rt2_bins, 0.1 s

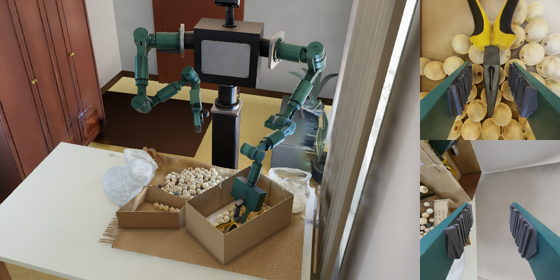R 389 -42 363, 91 30 -28, 31 -2 95, 40. L 594 201 58, 32 -18 -93, -60 -80 -5, 40. Camera 1853 384 1335, -80 -20 -56, -24 97 0

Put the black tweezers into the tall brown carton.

0 128 128 128 128 128 128 127 123 130 144 128 128 128 127
